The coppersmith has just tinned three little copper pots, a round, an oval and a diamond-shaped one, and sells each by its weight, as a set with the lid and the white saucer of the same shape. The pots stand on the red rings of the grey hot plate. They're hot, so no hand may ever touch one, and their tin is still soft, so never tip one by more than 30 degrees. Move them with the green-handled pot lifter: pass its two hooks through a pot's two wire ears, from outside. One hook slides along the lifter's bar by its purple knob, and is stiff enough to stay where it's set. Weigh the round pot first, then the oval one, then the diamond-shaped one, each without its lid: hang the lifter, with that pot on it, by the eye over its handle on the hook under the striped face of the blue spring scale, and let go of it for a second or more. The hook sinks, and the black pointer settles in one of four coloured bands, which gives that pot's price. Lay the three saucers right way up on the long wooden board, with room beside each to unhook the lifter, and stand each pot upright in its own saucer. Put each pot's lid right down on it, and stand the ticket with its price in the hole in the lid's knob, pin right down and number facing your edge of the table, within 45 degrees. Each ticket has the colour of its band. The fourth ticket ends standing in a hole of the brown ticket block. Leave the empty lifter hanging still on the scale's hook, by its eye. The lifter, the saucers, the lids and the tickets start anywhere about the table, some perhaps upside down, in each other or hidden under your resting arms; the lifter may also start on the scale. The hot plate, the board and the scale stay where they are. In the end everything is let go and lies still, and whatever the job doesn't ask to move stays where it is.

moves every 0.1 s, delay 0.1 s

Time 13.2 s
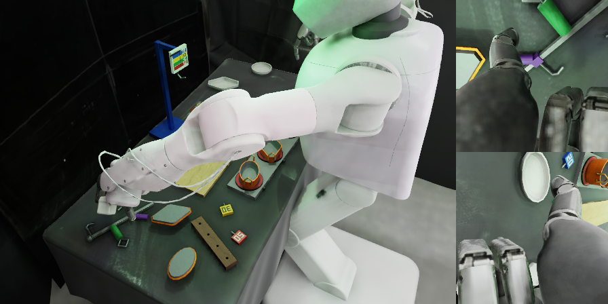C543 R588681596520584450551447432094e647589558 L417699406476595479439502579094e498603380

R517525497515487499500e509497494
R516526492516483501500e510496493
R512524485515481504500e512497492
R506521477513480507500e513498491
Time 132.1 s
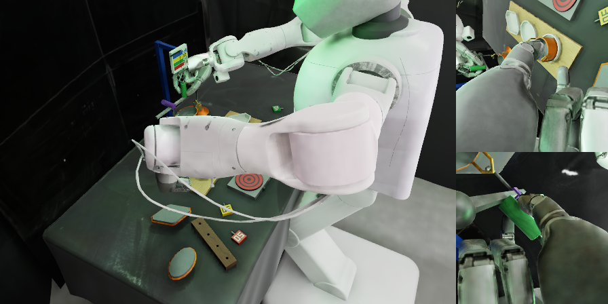C543 R461661501467556424592500460016e577631552 L475658407558564550433573485032e533582342

R509495494500507500490
R509496494500506500490
R509498494500504500490
R505499497
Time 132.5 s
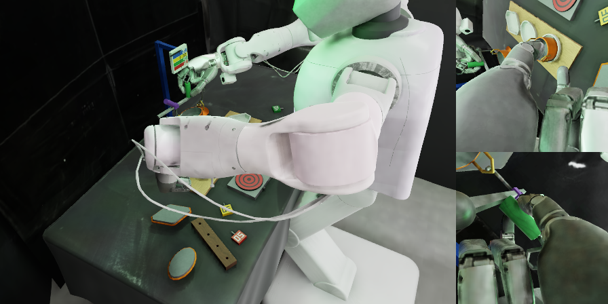C543 R465659498461556427588500453016e581631554 L475658407558564550433573485032e533582342

R505499497500502501490
R507499495500503501490
R506499496500503500490
R506499496
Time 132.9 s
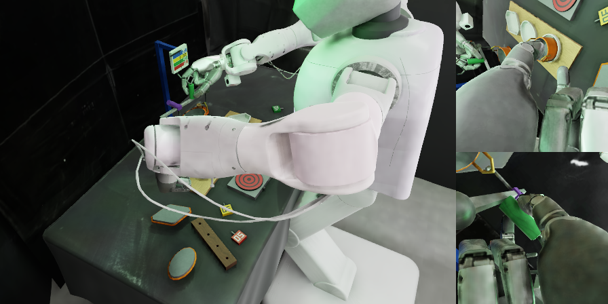C543 R467659496458556429586500450016e583632555 L475658407558564550433573485032e533582342

R506499496499502501490
R505499496499503501490
R504499497
R503499498
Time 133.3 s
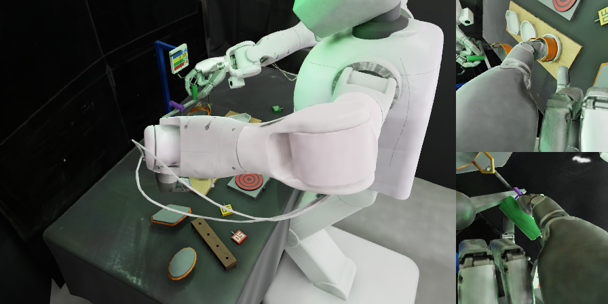C543 R470659494456556430585500447016e585632556 L475658407558564550433573485032e533582342

R503499498500502500490
R504498497
R504498497
R503499498500502501490
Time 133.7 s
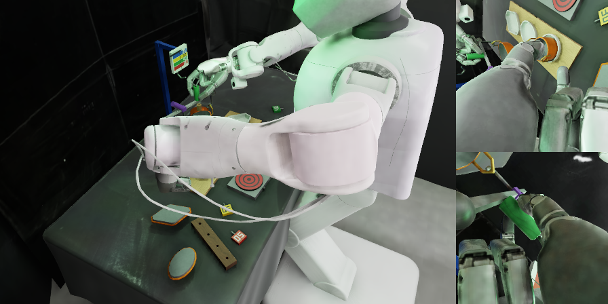C543 R472659493455556430584499446016e586632556 L475658407558564550433573485032e533582342

R502499499
R505495496e500493504
R509490494e501490505
R505492497
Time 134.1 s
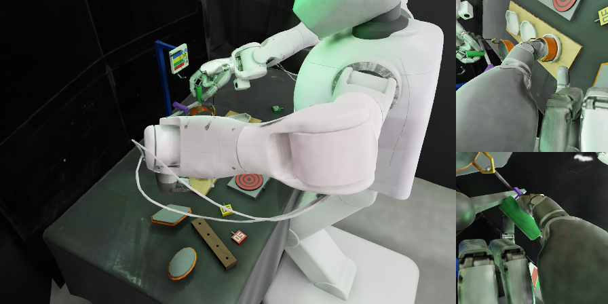C543 R474658491454556431583500444016e586631557 L475658407558564550433573485032e533582342

R500498500
hold
hold
hold
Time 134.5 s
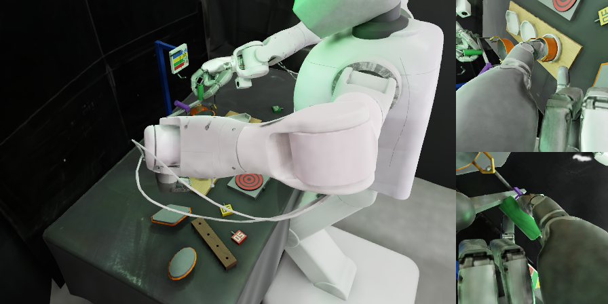C543 R475657490454556431583500444016e586630558 L475658407558564550433573485032e533582342

hold
hold
hold
hold
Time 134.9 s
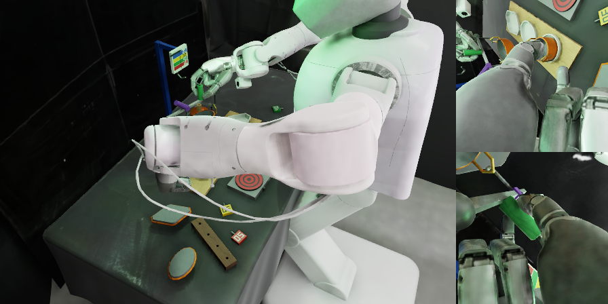C543 R475657490454556431583500444016e587630558 L475658407558564550433573485032e533582342

hold
R512517501497501496490e508502503
R534549505490501490490e522505507
R539555507489502489490e525505508
R520527505495502494490e513502504
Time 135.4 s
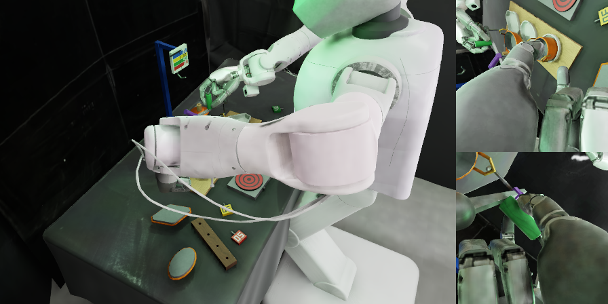C543 R483669491457553427582488444016e591631559 L475658407558564550433573485032e533582342

R504504501
hold
hold
hold
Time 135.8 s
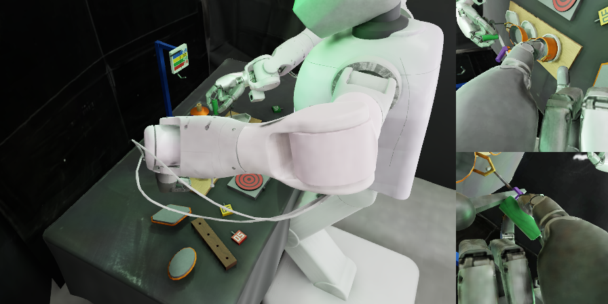C543 R486673492458552426581484443016e594632560 L475658407558564550433573485032e533582342

hold
hold
hold
hold
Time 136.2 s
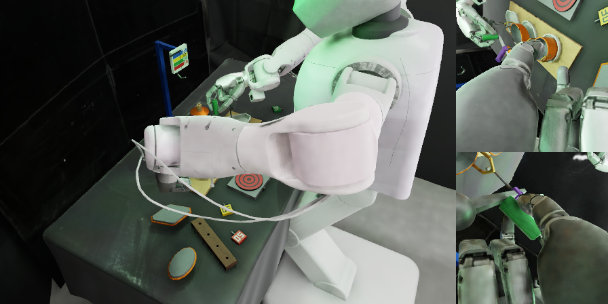C543 R486673492458552426581484443016e594632560 L475658407558564550433573485032e533582342

hold
hold
hold
hold
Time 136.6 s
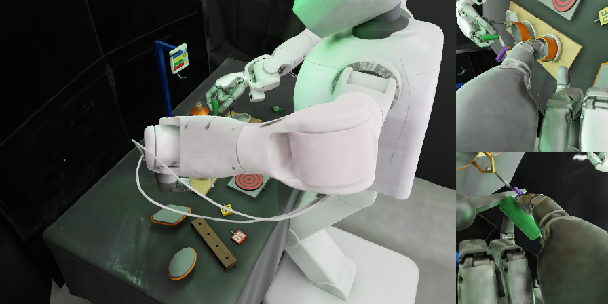C543 R487673492458552426581484443016e594632560 L475658407558564550433573485032e532582342

hold
L498500499e500502499
L496502498502500502500e501508496
L493505497504499503500e503516493
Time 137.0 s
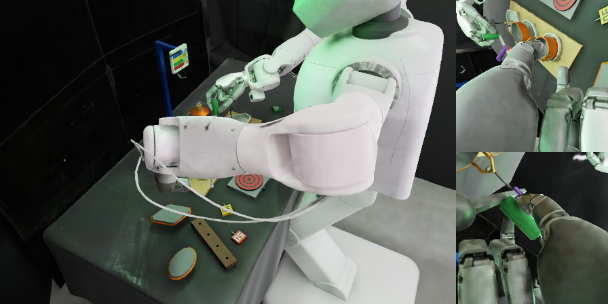C543 R487673492458552426581484443016e594632560 L474658406558564551433573485032e532583341

L490508499506499503500e501524492
L489511502507500503500e499532493
L488514508508502503500e496538495
L487517516509504504500e491542500
